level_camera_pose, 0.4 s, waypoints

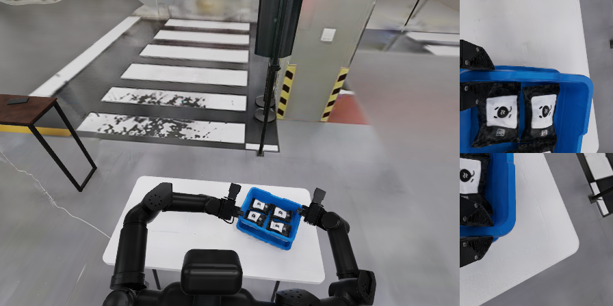R 421 1122 637, 6 85 52, 90 17 -39, 17. L 81 1126 632, 33 86 39, 90 -17 -40, 18. Camera 1293, 2 72 69, 100 -3 0
R605781409506585552590517461017 L520781408533586539590483460018

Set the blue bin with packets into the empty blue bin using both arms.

R605788408506586551590517461000 L520788407533586540591483461000
